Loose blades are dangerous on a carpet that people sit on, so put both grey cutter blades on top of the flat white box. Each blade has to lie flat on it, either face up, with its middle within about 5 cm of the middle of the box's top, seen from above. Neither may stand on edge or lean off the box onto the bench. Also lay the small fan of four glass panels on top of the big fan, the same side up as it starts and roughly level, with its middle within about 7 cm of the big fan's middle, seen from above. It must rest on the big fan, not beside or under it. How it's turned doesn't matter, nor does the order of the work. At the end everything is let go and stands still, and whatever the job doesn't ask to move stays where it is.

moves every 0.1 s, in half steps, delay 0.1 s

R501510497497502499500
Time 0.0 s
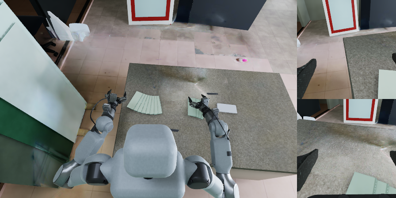C559 R588748408474529592597504526101e610756256 L451742414520518596598504479101e391755274

R501518496
R500540489486512490493e523478494
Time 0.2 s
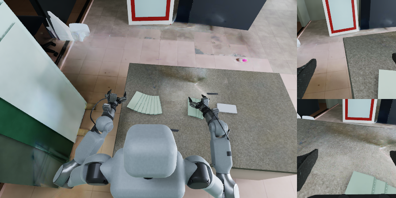C559 R588750407475530592597504525101e611756256 L451742414520518596598504479101e391755274

R502558487473524482493e547458507
R489562481467526478486
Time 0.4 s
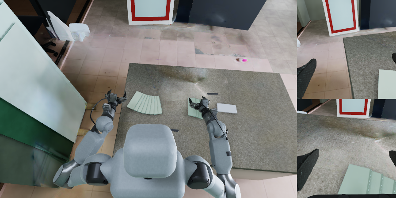C559 R590754407484538591599502516098e613753256 L451742414520518596598504479101e391755274

R487562481466526480489
R487564481464526481492e591396597
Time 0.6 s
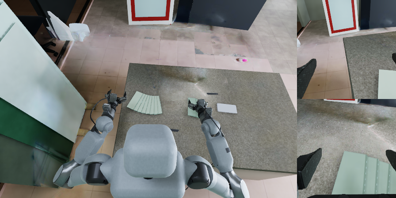C559 R590760405497549587600496505090e621746260 L451742414520518596598504479101e391755274

R491562482464528483500e559426619
R492550488473520488500
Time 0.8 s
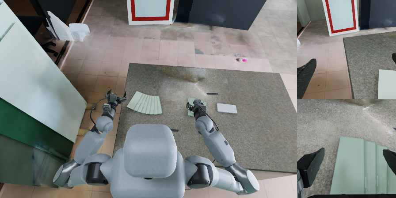C559 R590767403510561579599491494086e629737269 L451742414520518596598504479101e391755274

R492536496483512493500
R497526499492506496500e506488534
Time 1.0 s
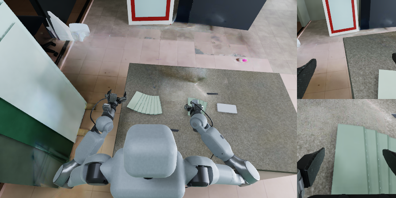C559 R589771401518567572598486489085e631735278 L451742414520518596598504479101e391755274

R496518499e517468517
R502510499
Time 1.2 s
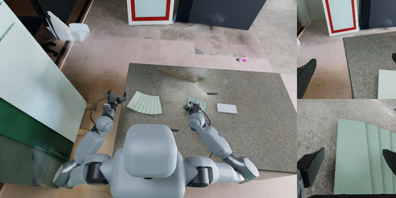C559 R588773401519568571598485488085e631734281 L451742414520518596598504479101e391755274

R502506499
hold
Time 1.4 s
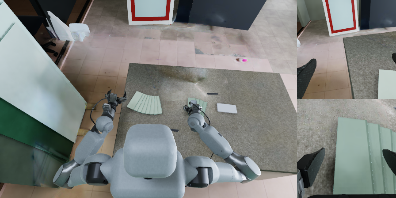C559 R588774401519568571598484488085e632732281 L451742414520518596598504479101e391755274

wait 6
R502504499
R504510501
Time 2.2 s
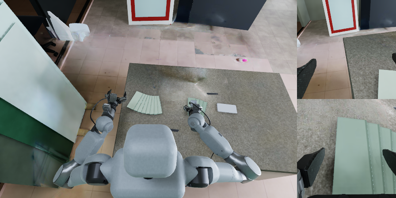C559 R588774401519568571598485488085e632732281 L451742414520518596598504479101e391755274

R506514500e513470508
R506514500e519460512
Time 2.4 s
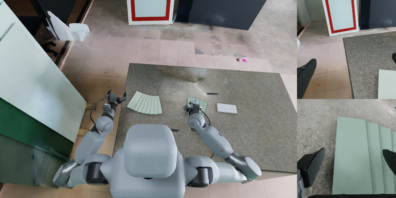C559 R589775401519568571598485488085e633730281 L451742414520518596598504479101e391755274

R509512501
R504514501498502501500
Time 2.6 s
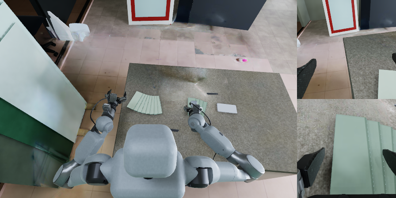C559 R589777401519568571598485488085e635727282 L451742414520518596598504479101e391755274

R504514501
R500514500e510476509
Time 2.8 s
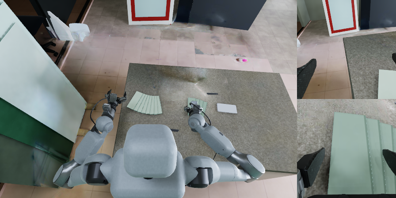C559 R590778401520568570598485487085e635726282 L451742414520518596598504479101e391755274

R498512501e512468511
R503512501
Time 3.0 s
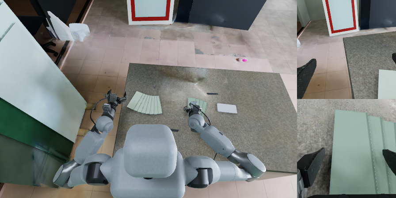C559 R590779401520569570598485487085e635724283 L451742414520518596598504479101e391755274

R498514501
R500512500
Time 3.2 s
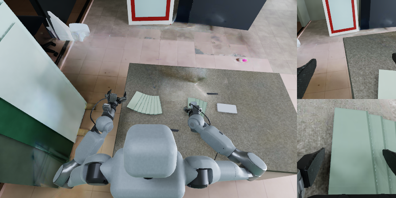C559 R590780401520569570598485487085e636723284 L451742414520518596598504479101e391755274

R497512499
R497510499e504486505
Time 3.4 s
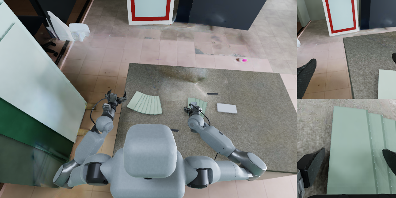C559 R590781402520568570598485487085e636723284 L451742414520518596598504479101e391755274

R497508499e505484507
R501506502
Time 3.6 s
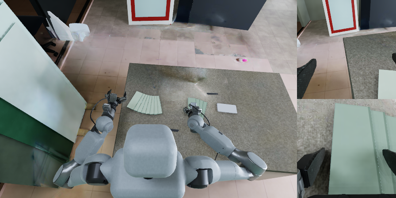C559 R590783401520569570598485487085e636722284 L451742414520518596598504479101e391755274

R498506501
R498506501
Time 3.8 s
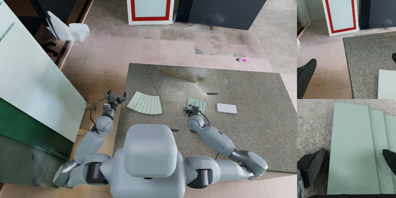C559 R590783401520569570598485487085e636721285 L451742414520518596598504479101e391755274

R496508501
R498510501e502492506
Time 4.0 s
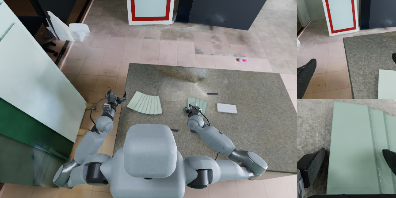C559 R590783401520568570598485487085e636721285 L451742414520518596598504479101e391755274

R497510499e504490505
R499512496
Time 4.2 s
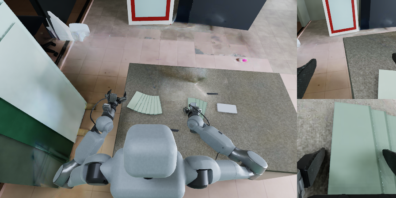C559 R590784402520568571598485487085e637721285 L451742414520518596598504479101e391755274

R500500500500500500500
hold
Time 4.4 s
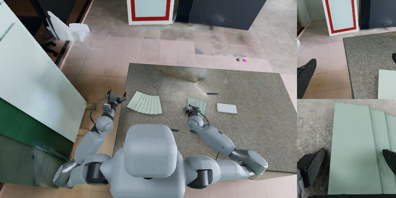C559 R590784402520568571598485487085e637720285 L451742414520518596598504479101e391755274

hold
hold
R500502500500500500460
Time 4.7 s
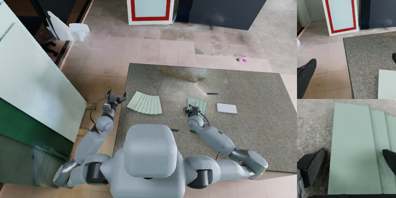C559 R590784402520568571598485487085e637720285 L451742414520518596598504479101e391755274

R500502500500500500460
R497504499498500501460
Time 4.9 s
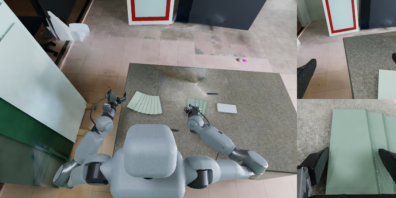C559 R590783402520567571598485487064e637720285 L451742414520518596598504479101e391755274

R499508496498500501460
R499508496498500501460
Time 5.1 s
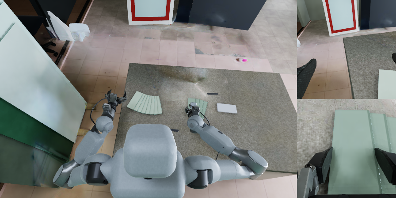C559 R590783402520567571598485487064e637720285 L451742414520518596598504479101e391755274

R499506496500500500460
R499506496
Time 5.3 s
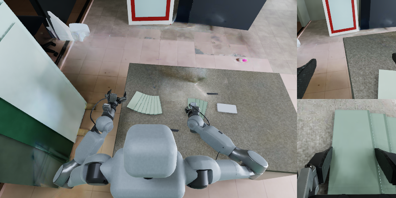C559 R590783402520567571598485487064e637720285 L451742414520518596598504479101e391755274

R499508496
R499508496
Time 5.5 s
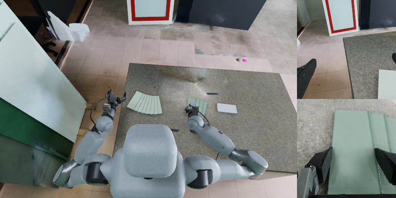C559 R590783402520567572598485486064e637720285 L451742414520518596598504479101e391755274

R499506496
R499506496
R499506496
R497496497
R497488497
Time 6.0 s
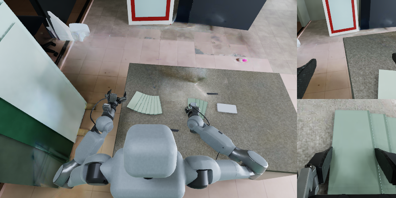C559 R590783402520567571598485486064e637720285 L451742414520518596598504479101e391755274

R489458498
R484430502500496500490
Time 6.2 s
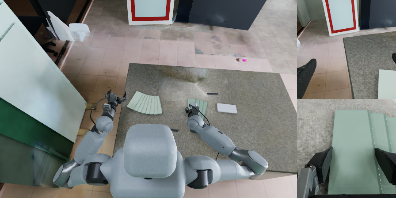C559 R590783401520569570598485486064e637720285 L451742414520518596598504479101e391755274

R456402513505492502490
R440394515505490502490
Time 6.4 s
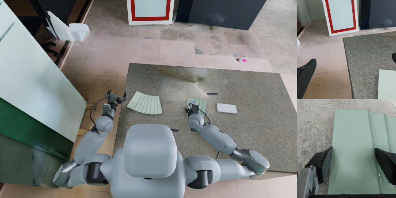C559 R588777401519570569598486488064e637719287 L451742414520518596598504479101e391755274

R400418516506486504490e481524555
R383442518508488504490e468538573
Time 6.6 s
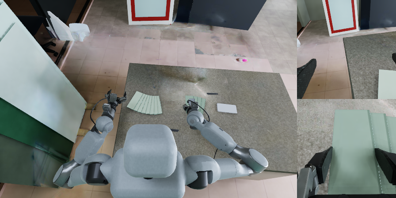C559 R579766402515569570599487492064e635721292 L451742414520518596598504479101e391755274

R370472510504486505490
R368482510503486503490
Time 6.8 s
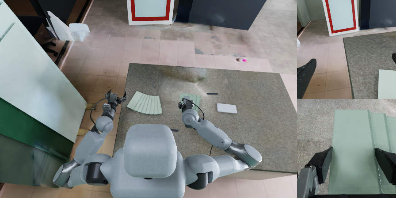C559 R569765403512570571599488495064e632725298 L451742414520518596598504479101e391755274

R372488511503486503490
R370490510502486506490e445526585
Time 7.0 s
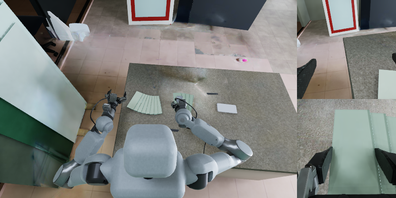C559 R556764403508570571599489500064e627731306 L451742414520518596598504479101e391755274

R379488511501488504490e443512586
R379486513503488503490
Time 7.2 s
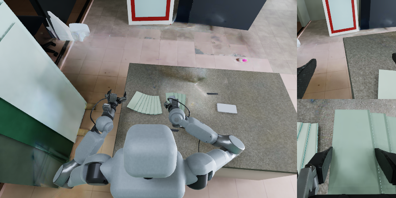C559 R540764404502570571599491506064e619735316 L451742414520518596598504479101e391755274

R377490512503488503490
R379492511501488504490e428504578
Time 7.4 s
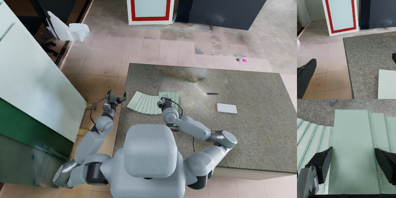C559 R528764404498570571599492510064e612737324 L451742414520518596598504479101e391755274

R379490513501488504490e430490578
R382490514503490503490
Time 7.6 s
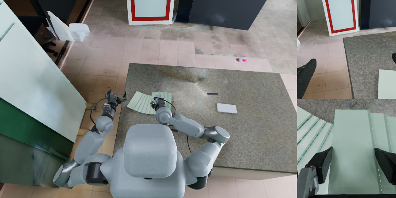C559 R518764405494570571599494514064e606738329 L451742414520518596598504479101e391755274

R388504512501492504490
R400514510501492502490e433488551
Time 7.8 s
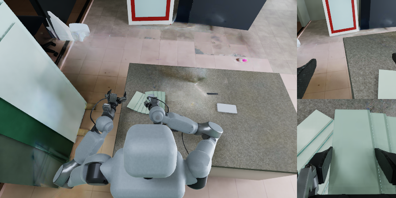C559 R506764405491570571598495518064e598738336 L451742414520518596598504479101e391755274

R431526509e460478542
R455532510
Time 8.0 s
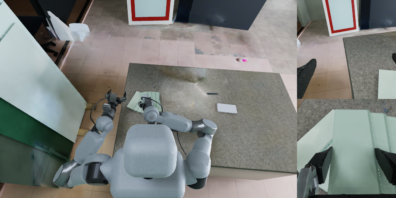C559 R497767406488571570598496520064e592738340 L451742414520518596598504479101e391755274

R477528508
R486518503e497480516
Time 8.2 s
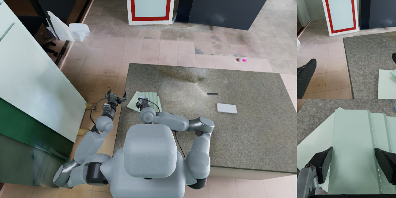C559 R493771406489570570598495521064e589737342 L451742414520518596598504479101e391755274

R495504504e503474516
R501492508
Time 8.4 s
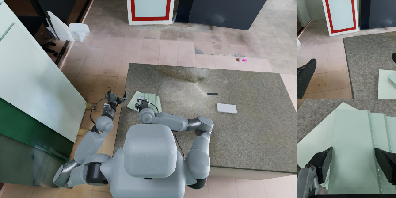C559 R492774406488571570598496521064e589736343 L451742414520518596598504479101e391755274

R503490508
R500490506
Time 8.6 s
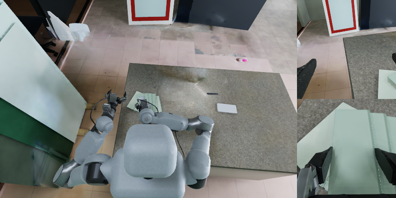C559 R492774406489571570598495521064e589735344 L451742414520518596598504479101e391755274

R499490504
R499492504
R501492504
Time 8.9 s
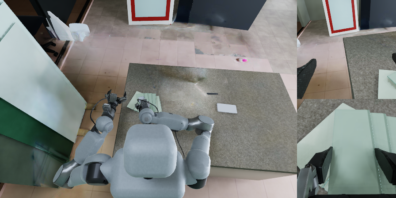C559 R492773406489570570598495520064e589735344 L451742414520518596598504479101e391755274

R501494502
R501496502
